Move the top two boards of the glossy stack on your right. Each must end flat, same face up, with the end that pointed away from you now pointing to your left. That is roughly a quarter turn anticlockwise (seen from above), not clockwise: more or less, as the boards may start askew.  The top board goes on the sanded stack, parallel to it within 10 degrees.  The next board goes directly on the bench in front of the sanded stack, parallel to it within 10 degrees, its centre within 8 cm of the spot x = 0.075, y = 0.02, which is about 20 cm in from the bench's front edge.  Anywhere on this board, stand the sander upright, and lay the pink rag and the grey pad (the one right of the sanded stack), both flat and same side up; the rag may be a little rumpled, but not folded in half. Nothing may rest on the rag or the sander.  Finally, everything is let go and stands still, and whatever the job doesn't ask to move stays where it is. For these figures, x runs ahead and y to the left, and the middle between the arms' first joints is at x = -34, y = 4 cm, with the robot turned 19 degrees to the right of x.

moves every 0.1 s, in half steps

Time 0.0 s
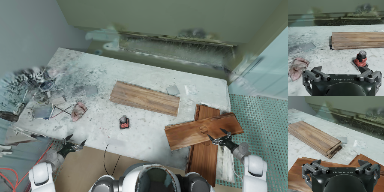C561 R622752322465555576590499543102e624719180 L392754312529557577594498466102e402722170

R488506507498496501485 L511508508
R473512514499492503485 L524516515496498502500
R446524526498486505476e535468527 L551534528492498502500e478466509
R427532536497482506483e548460545 L572546541490500503500e463456520
R403548544492474506476 L595566547485500506500
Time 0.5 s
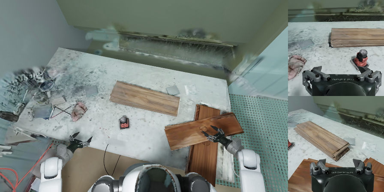C561 R610757329455555570585503552074e632714187 L402763319525562574595499469102e396717175

R388550553491468509483 L606572555485498506500
R382550555492468511472 L617570558486500503500e414472590
R386548553494470510479 L613572556484500504500e405462620
R383540544489468506465 L611576552483502507495
R379534537487466500474e548464647 L608574554485500506495
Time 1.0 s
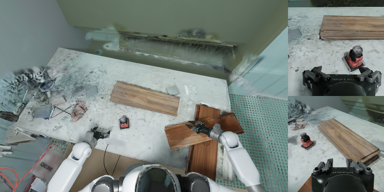C561 R580768342434555550567513573030e647709217 L429781335519573566596499473100e376712205

R374520526485464497465 L607572557485498506495
R371516512482464491476 L601576555485498506500e462424749
R382506503480464483488 L584566548488500507500
R392500501479464477500 L573560543487500505500
R420498502483468468500 L547542534491498505500
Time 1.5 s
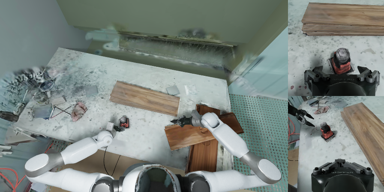C561 R551771343432572517544521587000e649698256 L452798347516581557597499475096e370699257

R440506498484468461500 L526528524496498505500
R478524505488474456500 L510514511
R511546512494480449500 L503502505
R549574524499486446500e413380596
R565590533504488448500
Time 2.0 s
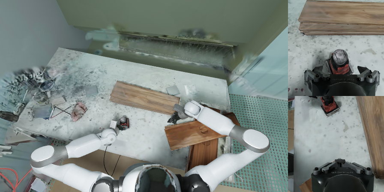C561 R550783346466594501533512594000e633674286 L454800349514582556597500476096e372698266

R567592533503494455500
R557584526503494462500e424466570
R543562518501496472500
R531542511501498481500
R516520505501500493500e473486517
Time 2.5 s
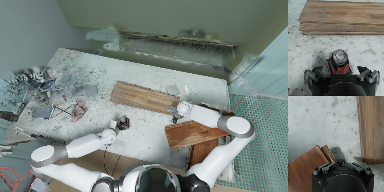C561 R561799351490600502532501595000e619668299 L454800350514582556597500476096e372698266

R506508499e481484508
R506498503
hold
hold
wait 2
R499514498 L502512508
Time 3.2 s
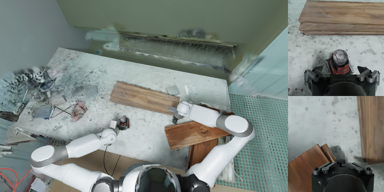C561 R562799351491600503532500595000e617666300 L455800350514582556597500476096e373698267

R500530496 L503522514
R500552487e473504526 L506536524
R501564484e463504533 L507548530
R510556472 L506554533
R511542460 L504554534
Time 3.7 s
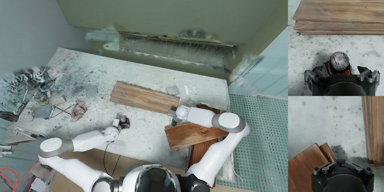C561 R563810349491600504532499595000e613668304 L457810357514582556597500476096e377700277

R506520447e490484498 L503544528e528496549
R507510431e486470494 L500532522e523490540
R512506424496498497500 L498514513500500500460
R510504425 L497504506500500500460
R508504426e493474488 L498500501500500500460
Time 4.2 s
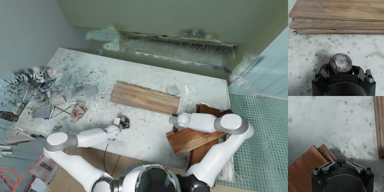C561 R564812336491599505532499595000e613663302 L458816361514582556597500476065e381699284

R510504425e485470492 L499500498500500500460e506486508
R515504426 L499500498500500500460e507484510
R515504426 L499500498498500501460
R516502428 L499500498500500500460
R518502427e497480486
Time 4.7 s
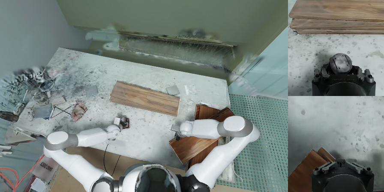C561 R567812321491599505532499595000e614659297 L457816361514582556597500476063e381697284

R522504430e493478488 L500482500
R526502430 L500464500
R530502432 L495438507
R529502435 L491416521
R532502436 L454432533506500499490
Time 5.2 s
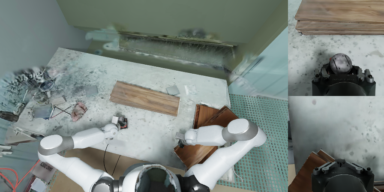C561 R574812308491600504531499595000e616655292 L454807359514584553597500475063e378694277

R534502437 L426456539505500497490
R530494446 L398476542
R526488455 L392480544504498500490
R505464479 L395478546506498499490
R492446497 L394476547506496499490
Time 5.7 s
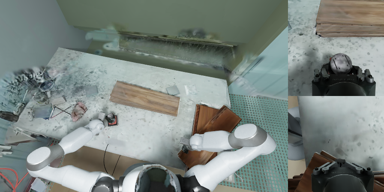C561 R579807299491600502532501595000e619649283 L429805365515584553597499475063e371695261

R513440491 L391476546505498502490
R542444473501502502500 L391476546507498501490
R589466471503512505500 L391476546506498499490
R623484485507520510500 L391476546
R647498495508528511500e533498412 L389474547506496499490
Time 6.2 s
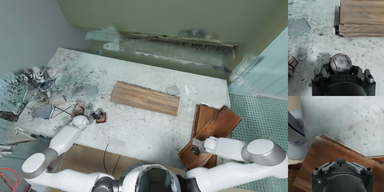C561 R597798295485599506539500592000e619638263 L402804371515584553597499474063e369696254

R653502503508528511500e538512430 L387472548507496501490
R654504509511528512500 L386476546505498502490e504484516
R658504507511528512500 L387474548e508480528
R658504505508528511500 L409472546507498501490
R658504507508526511500 L428472540507498501490
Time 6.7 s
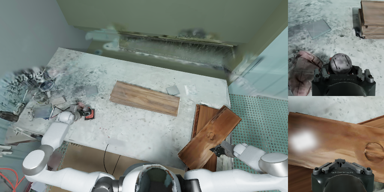C561 R634798296475595519559500580000e629645252 L376802378514583553597499476063e370694257

R658504507510526511500 L468480526
R659506506510526511500 L492482520
R629504504506520508500 L505482518
R599504504505516504500 L508482519
R549502503504508503500 L506484515
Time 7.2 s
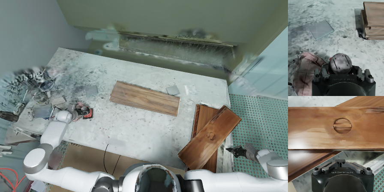C561 R664799297471591530573500568000e639657248 L374801379514583554597500476063e370694259

R518504500 L502488512
L500492509
L500494504
hold
hold
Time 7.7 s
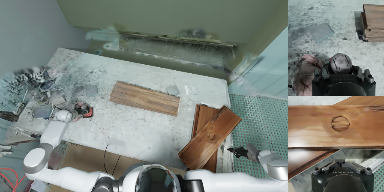C561 R665799297471591531573500568000e639659248 L374800381514582555597500476063e370693259

hold
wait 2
R498512510
R498524517
R496542527500498500500
R497554533
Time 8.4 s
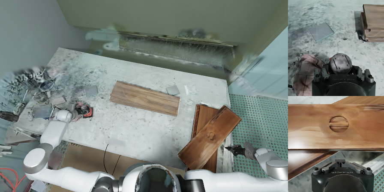C561 R664805302471591531573500569000e642663248 L374800381514582555597500476063e370693259

R489548535500498500500
R484538529
R476522531
R469512532
R464504535
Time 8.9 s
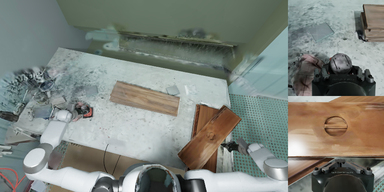C561 R661812309472591529573500569000e645670249 L374800381514582555597500476063e370693259

R454500542
R451498544
R453498540
R453498540
R452498541
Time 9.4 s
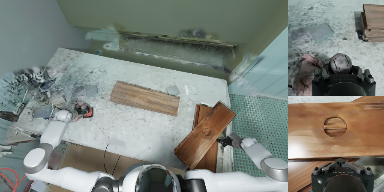C561 R652812318472591530573500569000e645671249 L374800381514582555597500476063e370693259

R452498541
R453498540
R462490527
R467480515
R472478510
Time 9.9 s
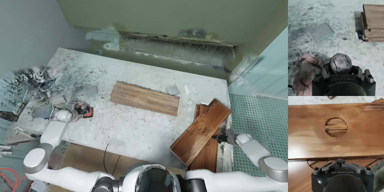C561 R645811324471591530573501569000e645671249 L374800381514582555597500476063e370693259

R472480515
R463486529
R458492540
R459484538
R467476527
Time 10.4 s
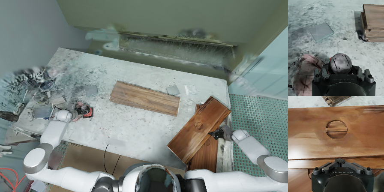C561 R638807330471591530573500569000e645671250 L374800381514582555597500476063e370693259

R489456531501490493514
R504440538501482484510
R527452565498470467520
R538474581497458456513
R540478597498454454520
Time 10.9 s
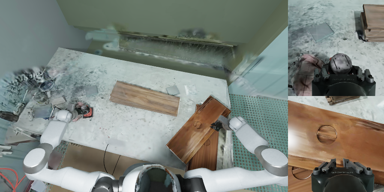C561 R643797346488596524551485585022e640665260 L374800381514582555597500476063e370693259

R544480597497454452514
R516488591492452455525
R489494587487450459519
R449498583482444466529
R427502577477444469520
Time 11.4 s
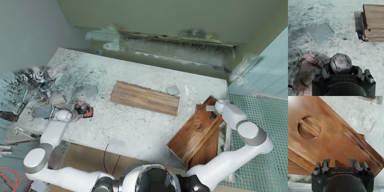C561 R641793368515598515501484599059e622660289 L374800381514582555597500476063e370693259

R413504562472444472513
R412504547467446472505e399514596
R410504523463450472500e401520582
R404504506459454474500
R412504488456458471500
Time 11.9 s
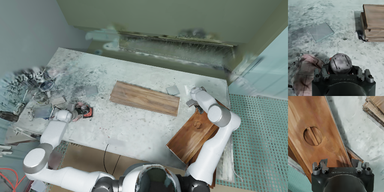C561 R619793374536593493458523588068e596663312 L374800381514582555597500476063e370693259

R423504482455462470500
R440506468455468465500
R453508457454470461500e416568547
R459512452454472461500e427578538
R454520452455476467500
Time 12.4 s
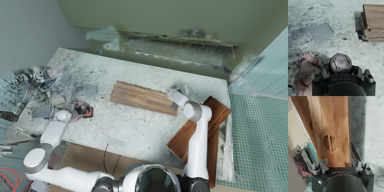C561 R606793363568568472454569555068e572677324 L374800381514582555597500476063e370693259

R470534468472484476500
R486550482486492487500
R503544489494498494500
R503538494
R502520499
